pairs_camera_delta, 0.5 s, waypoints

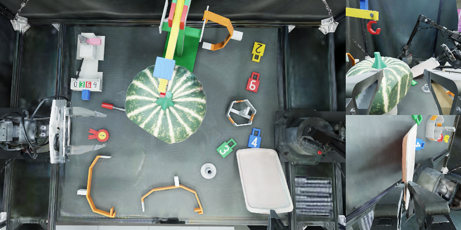R 308 309 702, -1 -69 73, -2 -73 -69, 3. L -173 37 557, 100 -1 -1, 1 99 -10, 63. Camera 853, 0 -9 -100

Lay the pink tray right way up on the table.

R: position x=+1 y=+18 z=+31 rotation rx=-4.1 ry=+0.1 rz=+0.6 grip=+14 | L: position x=+0 y=+0 z=+0 rotation rx=+0.0 ry=+0.1 rz=+0.0
